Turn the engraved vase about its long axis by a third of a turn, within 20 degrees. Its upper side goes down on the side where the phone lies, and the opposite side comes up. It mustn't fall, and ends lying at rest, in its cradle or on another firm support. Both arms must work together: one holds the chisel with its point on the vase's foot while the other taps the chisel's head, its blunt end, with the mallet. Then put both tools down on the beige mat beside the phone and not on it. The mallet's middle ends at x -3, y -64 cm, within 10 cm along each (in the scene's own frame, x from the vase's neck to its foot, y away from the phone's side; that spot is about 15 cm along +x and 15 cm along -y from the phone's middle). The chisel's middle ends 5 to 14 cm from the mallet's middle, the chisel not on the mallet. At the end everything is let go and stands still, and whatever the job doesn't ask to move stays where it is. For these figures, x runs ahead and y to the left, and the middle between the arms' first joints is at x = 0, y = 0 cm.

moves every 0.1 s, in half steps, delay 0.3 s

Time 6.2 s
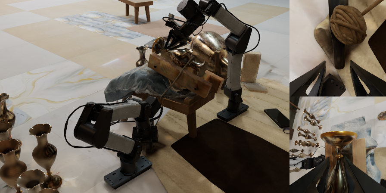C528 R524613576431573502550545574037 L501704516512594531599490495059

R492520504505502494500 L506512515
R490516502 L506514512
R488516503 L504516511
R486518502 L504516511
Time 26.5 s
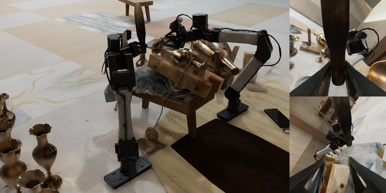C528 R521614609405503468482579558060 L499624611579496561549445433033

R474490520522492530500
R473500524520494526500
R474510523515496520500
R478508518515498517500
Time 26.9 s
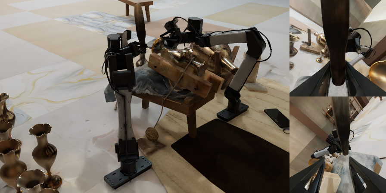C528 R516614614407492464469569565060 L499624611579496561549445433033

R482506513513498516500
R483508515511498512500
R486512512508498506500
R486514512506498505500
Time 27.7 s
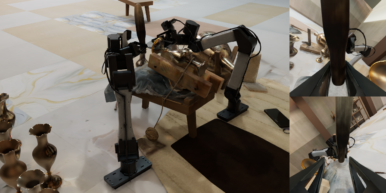C528 R511615618410483461458557571060 L499624611579496561549445433033

R492512507
R492514507
R491516508
R491518508498500493500
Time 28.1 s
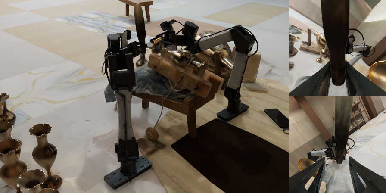C528 R510615619410480460456554572060 L499624611579496561549445433033

R492518507497500495500
R495512503
R496508502
R497504500
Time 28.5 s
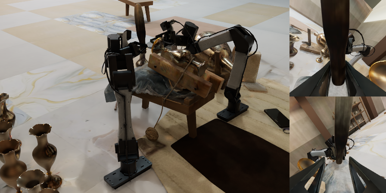C528 R510616620410481460456554572060 L499624611579496561549445433033

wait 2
R479502494497500497500
R460502486495500496500
R445496482
R443484478496500502500
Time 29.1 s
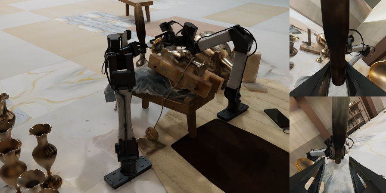C528 R509617620410481460457555572060 L499624611579496561549445433033

R453474482
R465474490499504504500
R471474492501506506500
R475476493501506506500
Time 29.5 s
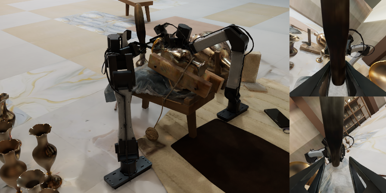C528 R501619617410483459458559569060 L499624611579496561549445433033

R476476491501504506500
R476478491
R478476492502504504500
R479476491503504505500
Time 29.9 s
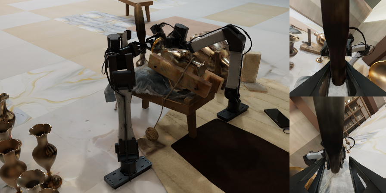C528 R497619615410483460458560568060 L499624611579496561549445433033

R481476492503502505500
R485480493503502505500
R491482495502502504500
R494482495503502505460
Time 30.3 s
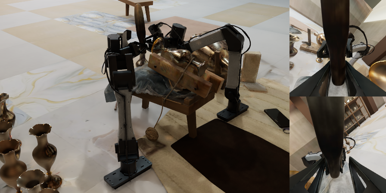C528 R495618614410483460459560569060 L499624611579496561549445433033

R495480493502502507460
R496484499502504504460 L503496497
R496484502502504504464 L505494497
R496484502502504504464 L504494495
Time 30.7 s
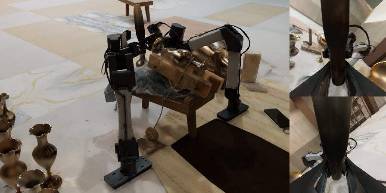C528 R494618614410483459458559569037 L498624612578496562550444434033

R496486502500504503464 L505496497
R497490503 L507498495503502500524
R497490503 L505498497500502500524
R499492502 L507500498500502500521
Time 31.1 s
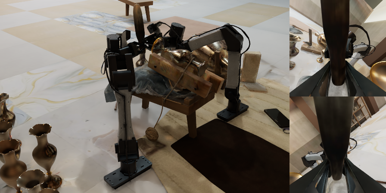C528 R494617614410483459458559569037 L498624612578496562550445433033

R505484497502498507490 L500508500
R507484498502498507490 L498508499494500498500
R507484498502498507490 L498508499494500498500
R507486498504498508490 L500508500494500498500
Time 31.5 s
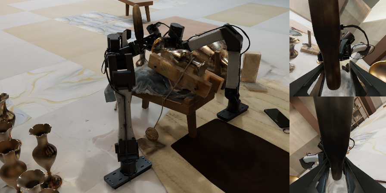C528 R493618614409484462461561569037 L499623612579495562550448431056

R507486498505498507490 L498508499494500498500
R505486497505498507490 L498508499494500498500
R505490497503498505490 L497508500
R505490497503498505490 L496506502
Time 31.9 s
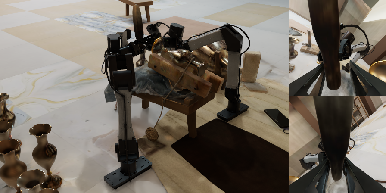C528 R493617614409484462460561569037 L499623611579495561550448431056

R505494497 L496506502
R504498495 L497506500
R503500497 L497504500
L497504500
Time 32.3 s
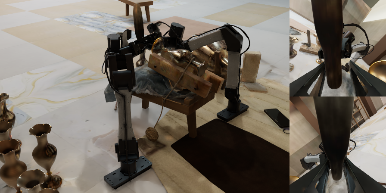C528 R493616614409482462459559570037 L499623611579495561549446431056

L497504500
hold
hold
hold
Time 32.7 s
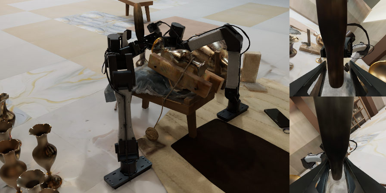C528 R493616614410481461458558569037 L499623611579495561549446432056

hold
hold
hold
L482498488503498503500
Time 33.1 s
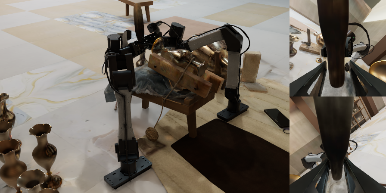C528 R493616614410481461458558569037 L499624611579495561549445432056

L462496477503494505500
L437494470504492508500
L420492472507490511500
L415504481504492514500
L419522489503496515500
L424540498499498517500
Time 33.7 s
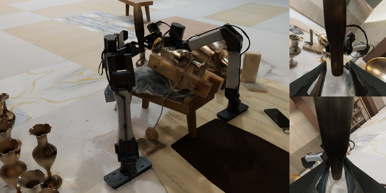C528 R493616614410481461458558569037 L491622607576496565553447434056

L428546506501500518500
L433558516499500520509
L436576523497502520509
L439592525492502522505
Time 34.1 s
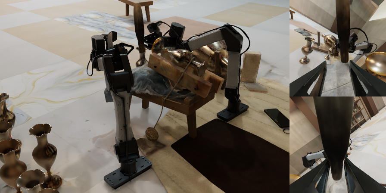C528 R493616614410481461458558570037 L477624605573501568560452436056

L443596526491502524500
L448598523492504527500
L452602521489504527500
L457608519487506528500
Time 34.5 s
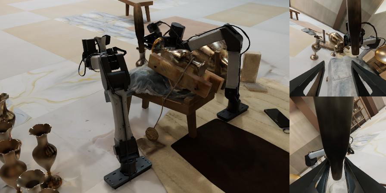C528 R493616614410482461458558569037 L468633608571510569566458438064

L457614519485504529500
L459620516483504530500
L462622513481506533500
L464622512480506535500
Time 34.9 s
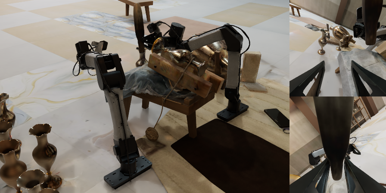C528 R493616614410482461458558569037 L461644611570522567570465438064

L466622511478508537500
L471624507476508537500
L472626506474508538500
L479628504472510539500
